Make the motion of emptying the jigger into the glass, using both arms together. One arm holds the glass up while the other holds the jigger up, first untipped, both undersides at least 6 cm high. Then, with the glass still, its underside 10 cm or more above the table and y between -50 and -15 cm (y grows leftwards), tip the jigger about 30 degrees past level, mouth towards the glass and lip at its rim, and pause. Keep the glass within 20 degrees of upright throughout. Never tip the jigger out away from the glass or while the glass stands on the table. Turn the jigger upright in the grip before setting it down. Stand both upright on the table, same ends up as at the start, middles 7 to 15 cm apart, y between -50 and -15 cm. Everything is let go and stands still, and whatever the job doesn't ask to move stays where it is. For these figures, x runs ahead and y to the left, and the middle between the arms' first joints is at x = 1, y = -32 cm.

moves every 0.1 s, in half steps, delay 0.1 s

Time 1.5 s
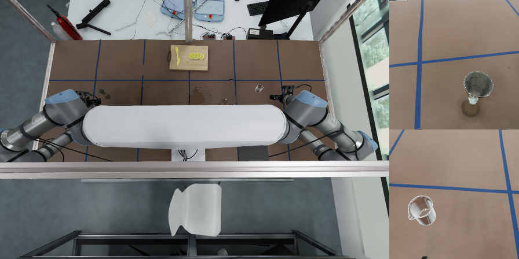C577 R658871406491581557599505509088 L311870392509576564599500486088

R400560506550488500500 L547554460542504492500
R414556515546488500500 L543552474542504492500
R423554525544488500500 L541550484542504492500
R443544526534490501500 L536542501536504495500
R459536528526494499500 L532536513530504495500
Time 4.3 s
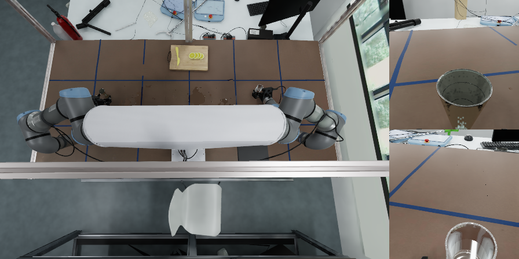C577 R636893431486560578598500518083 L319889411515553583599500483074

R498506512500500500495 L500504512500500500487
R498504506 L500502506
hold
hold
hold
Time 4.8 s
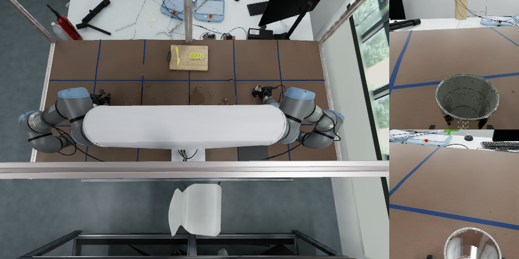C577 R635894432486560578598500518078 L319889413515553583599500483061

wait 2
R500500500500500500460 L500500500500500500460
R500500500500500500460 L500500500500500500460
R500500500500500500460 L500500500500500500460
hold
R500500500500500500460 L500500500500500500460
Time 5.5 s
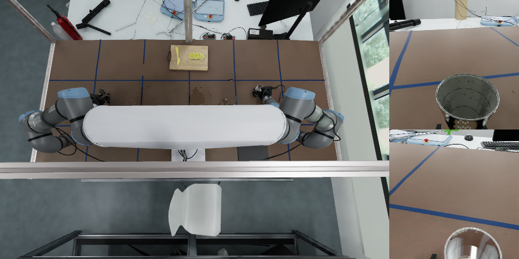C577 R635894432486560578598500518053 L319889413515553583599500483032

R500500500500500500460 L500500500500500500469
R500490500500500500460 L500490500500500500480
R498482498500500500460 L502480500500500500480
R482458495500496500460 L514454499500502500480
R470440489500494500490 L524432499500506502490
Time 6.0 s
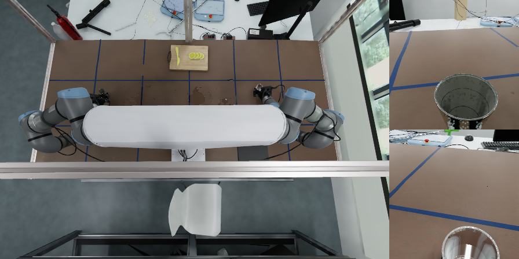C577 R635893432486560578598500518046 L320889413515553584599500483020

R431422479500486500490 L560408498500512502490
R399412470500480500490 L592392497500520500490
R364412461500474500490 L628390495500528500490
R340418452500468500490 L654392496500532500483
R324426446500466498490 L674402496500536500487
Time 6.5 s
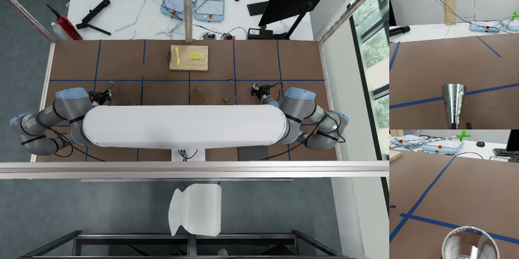C577 R621881429478560577596500527046 L332874413522553582597500474009

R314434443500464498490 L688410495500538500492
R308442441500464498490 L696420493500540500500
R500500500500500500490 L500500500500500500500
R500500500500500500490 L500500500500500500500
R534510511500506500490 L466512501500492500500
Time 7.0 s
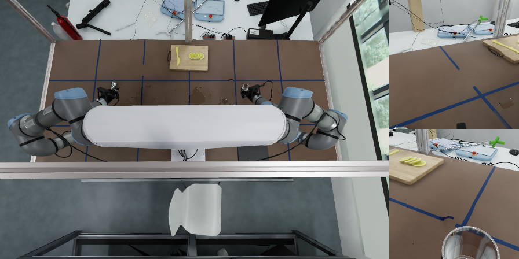C577 R602875423469560573592500539046 L351865413533553578592500461001

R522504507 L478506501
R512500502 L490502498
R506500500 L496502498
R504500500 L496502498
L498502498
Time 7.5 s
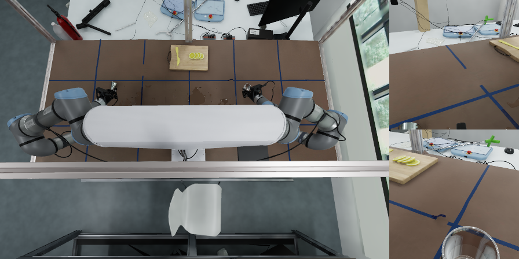C577 R605875424470560574593500538046 L349866413531553579593500463001

L498502498
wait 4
L498500502496500502500
L496498506492500502500
L489496514478500507540
L481492523468498509540
L469490533450496514540
L461488541439494518540
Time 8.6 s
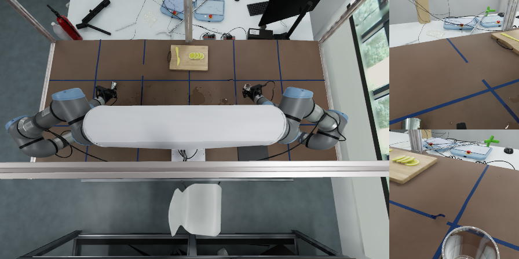C577 R605875424470560574593500538046 L347866414529562573593500463015

L458486546427494521540
L454484548421492523540
L454482546419492523540
L456482544419492523540
L459482540423492521534
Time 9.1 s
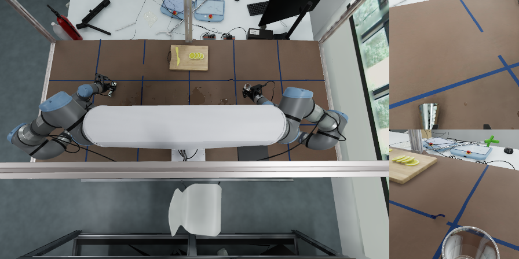C577 R605875424470560574593500538046 L340866421517588544595498467068

L463484537425492521520
L467488535429494519508
L469490533429494519507
L469498531429494519500
L471500529429494521500
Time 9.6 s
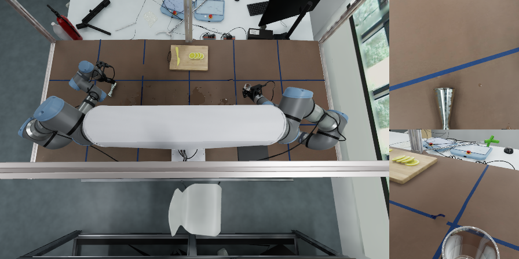C577 R605875424470560574593500538046 L334865426506599511596498472088

L471506525425494521500
L471512523421492523500
L475520517425494523500
L478526513427494521500
L486528507443496516500
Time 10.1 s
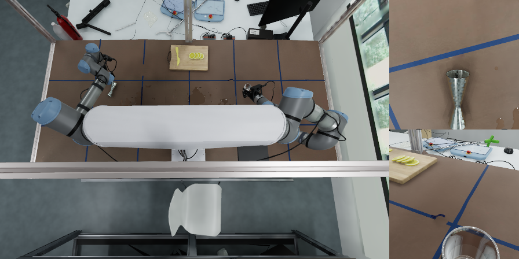C577 R605875424470560574593500538046 L329868430493594468597499476088

L492530502456496514500
L498524500472498509500
L500516500484500505500
L502510500490500502500
L502506500
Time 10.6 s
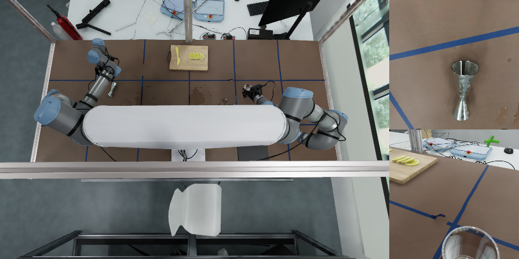C577 R605875424470560574593500538046 L327871430489587451598500479088

hold
hold
hold
hold
hold
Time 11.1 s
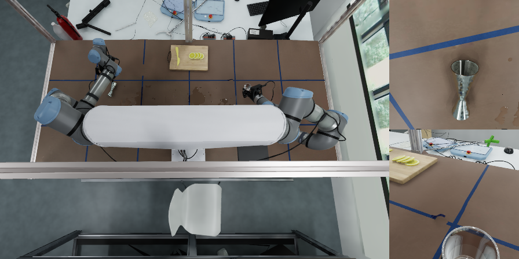C577 R605875424470560574593500538046 L328872430489586450598500478088

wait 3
L500510498
L502522494
L503552482502502500500
L503580472502504500500
L501602460
L498614452
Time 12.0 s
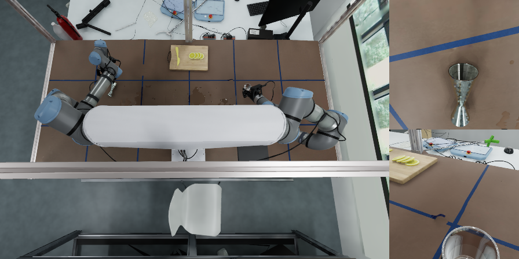C577 R605875424470560574593500538046 L328877429488586451597500477088

L494610450
L492602452
L493580460500500500473
L493562468498500500473
L493540478498500500473
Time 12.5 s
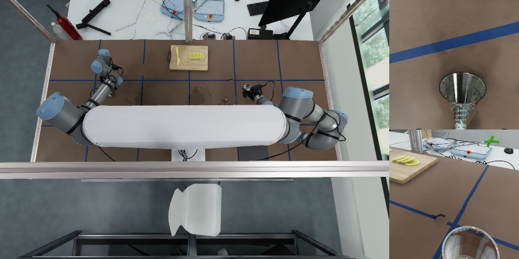C577 R605875424470560574593500538046 L328892422488586451597500476088

L495524486
L496512490500500500487
L498506494
L498504496
hold
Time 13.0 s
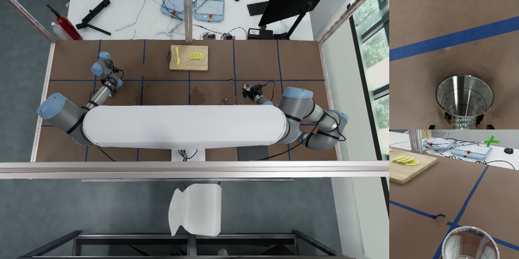C577 R605875424470560574593500538046 L327896420488586451597500476061

hold
hold
hold
hold
L500498500500500500460
L500500500500500500460
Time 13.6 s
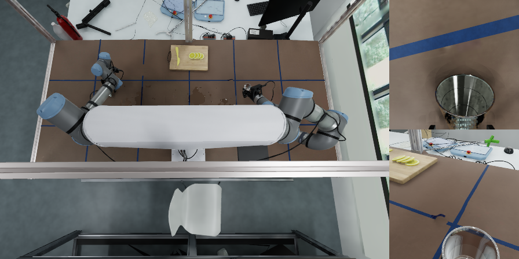C577 R605875424470560574593500538046 L327896420488586451597500476061

L500500500500500500460
hold
L500500500500500500460
L500500500500500500469
L500500500500500500480
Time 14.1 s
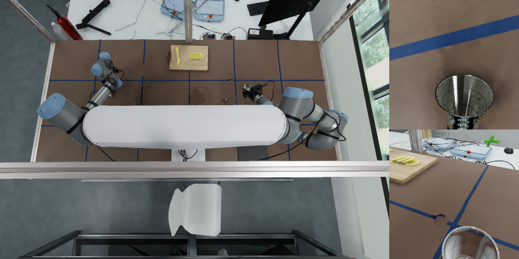C577 R605875424470560574593500538046 L327896420488586451597500476021

L500500500500500500480
R496498498 L500490500500500500480
R492494496 L500480500
R476488493 L506452500
R464484487 L510424500502500500490
R441478482500496500490 L534392501522500495490
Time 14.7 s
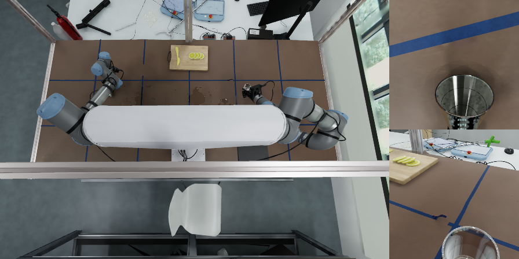C577 R603874424470560574593500538046 L328894420488586451597500476020

R425474477500492500490 L556366500542500490490
R401470470500488500490 L580364499565500484490
R381468464500484500490 L598368498583500479490
R364468461500480500490 L610382496591502477490
R356468457500478500490 L618394496595504474490
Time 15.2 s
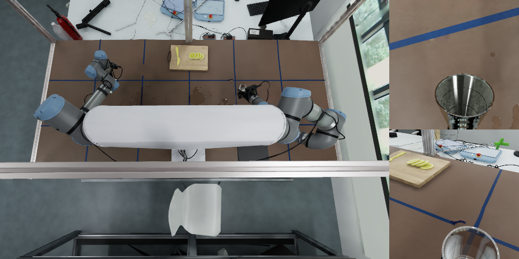C577 R589870419466560572591499543046 L337876420493597477597501475020

R350472455500476500490 L626408493597510470490
R346474456500474500490 L632416493597512468490
R344476454500474502490 L644422493601518466490
R344478454500474502490 L654424492603520462490
R344480454500474502490 L672426490603526458490
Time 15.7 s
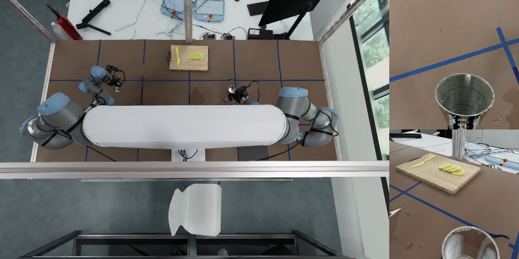C577 R567866413457560567584500554046 L356864420507596528595502469020

R344482454500474500490 L686426487602530454490
R344484454500472500490 L698430485594534453490
R342484452500472500490 L705434480586538453490
R342486452500474500490 L709442476567540460490
R342486452500474500490 L709450474551542466490
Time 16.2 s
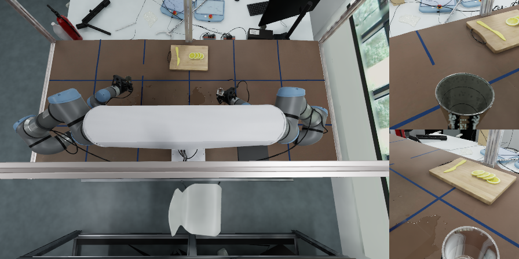C577 R544864406448560561576500565046 L385855418535567565588501452020

R344488452500476500490 L713460474533544477490
R344488452500476500490 L715466476519544485490
R344490452500476500490 L715474476512544492490
R344492452498476500490 L717478476506544496490
R344494454498478500490 L717482476502544498490
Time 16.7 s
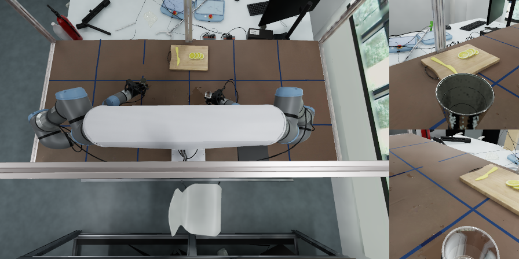C577 R520862399441560554567500574046 L417849415556554563575500434020

R344494454498480500490 L717486476502542498490
R346496454500482500490 L717488476500540498490
R348496454500484500490 L717490476500538500490
R358498455500488500490 L713494476500534500490
R368498459500490500490 L709496476500530500490
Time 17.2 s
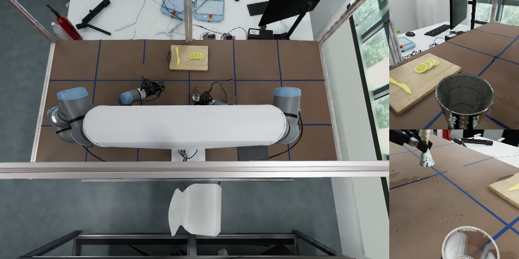C577 R497861393436560548560500580046 L450847411568553550559500419020

R387498466500492500490 L687496479500524500490
R405500471 L667498482500518500490
R427500479 L630498485500512500490
R447500484 L598500490500508500490
R466500489 L562500494
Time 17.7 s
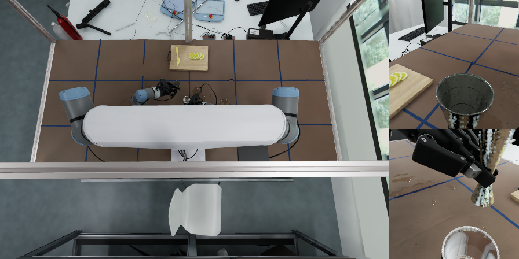C577 R483861388435560546557500582046 L475847408573553543551500414020

R480500493 L538500497
R490500496 L520500497
R494502498 L510502500
L504502500
hold
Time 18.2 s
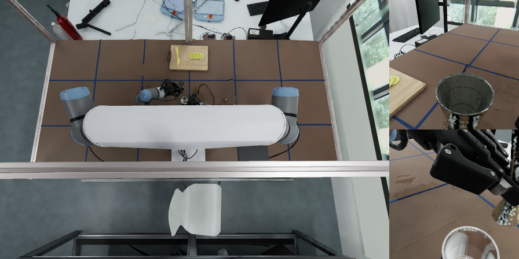C577 R480861387435560546557500582046 L479847408574553542550500413020

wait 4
L500498500506502502490
L500498500512504504490
L500498500530512507490
L500498500544518510490
L500498502565526520490
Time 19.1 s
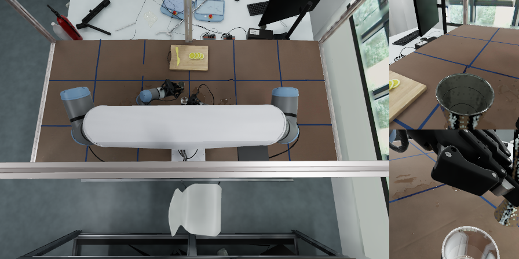C577 R480862387435560545557500582046 L480847408574551544547507412020

L500498502579532525490
L500498504589534533490
L498498504595536539490
L498498504598534544490
L498498504600532548490
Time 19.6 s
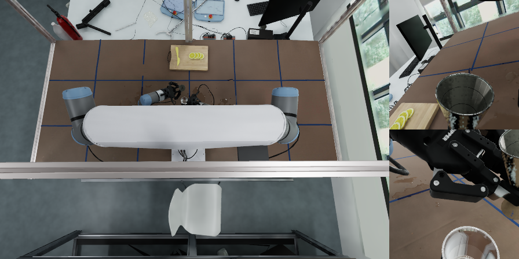C577 R480862387435560545557500582046 L480847409575542551527551418020

L498498504600530552490
L500496504598528554490
L500494502598524558490
L500490502596520561490
L500482498596514563490
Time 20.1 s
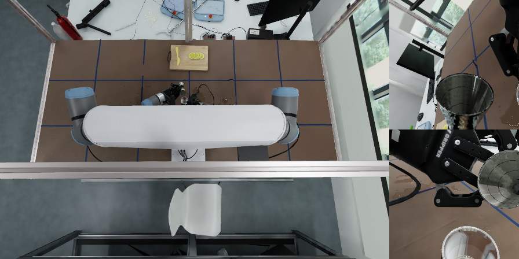C577 R480861387435560546557500582046 L480846409573534560497589454020

L500474494596510565490
L502462488595506567490
L501454482595500567490
L503452478588496563490
L503450474584494557490
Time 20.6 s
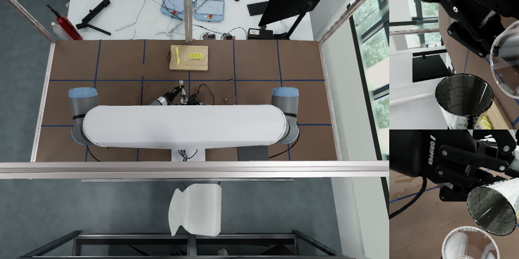C577 R480861387435560546557500582046 L480841408566524572464593502020

L503456476570492547490
L501466478559492540490
L501476482543492528490
L501482486533494521490
L502490490520496513490
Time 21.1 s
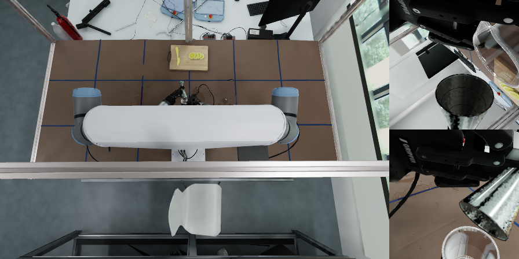C577 R480861387435560546557500582046 L480836405559513580445578528020

L500494494512498508490
L500496496506498504490
hold
hold
hold
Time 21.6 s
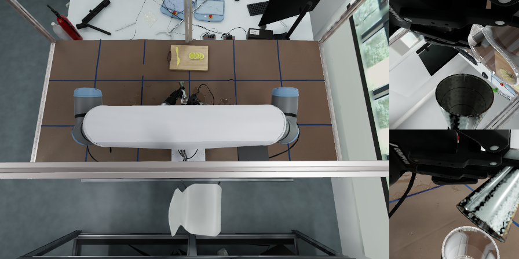C577 R480861387435560546557500582046 L480835404557510581442575532020

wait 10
L498502504494502496490
L498506506490502494490
L497514514473506483490
L497522520459508473490
L495534526441508460490
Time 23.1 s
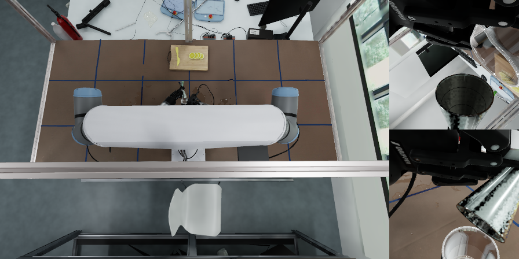C577 R480861387435560546557500582046 L480836404559513579445579527020

L493544530424508451490
L493550528412506441490
L493552524406504437490
L495546518402498434490
L496538512400494434490
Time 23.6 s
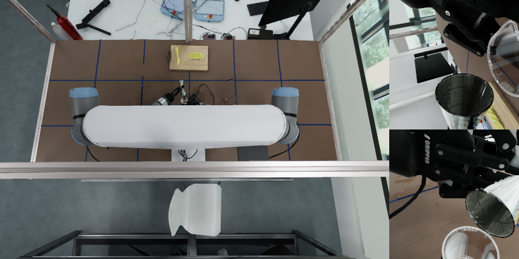C577 R480861387435560546557500582046 L480843408568526568471595492020

L496528508400488434490
L498522504398484436490
L498514502398478438490
L498508500398474440490
L492504496398468444490
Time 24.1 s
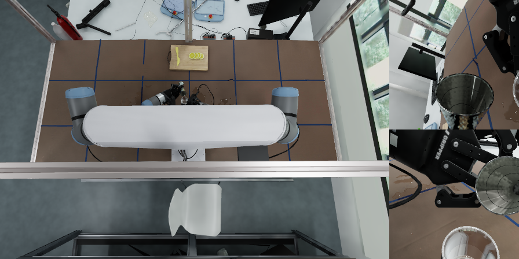C577 R480861387435560546557500582046 L480846409574535557505581442020

L486502493396466446490
L471506485396460450490
L459510479396458454490
L439532468398452460490
L425556461401446464490
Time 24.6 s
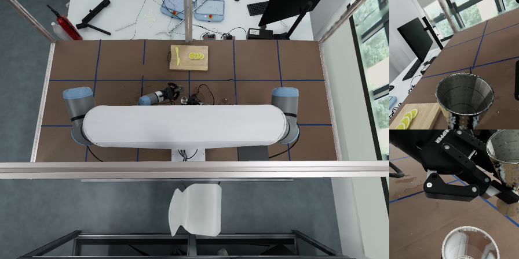C577 R480861387435560546557500582046 L477847407575544550534541415020

R502512498 L423604461423452473490
R506526496 L429646463445460482490
R512564492 L447678468468474489490
R516600489 L461698477484484495490
R518636487 L475678485492492496490
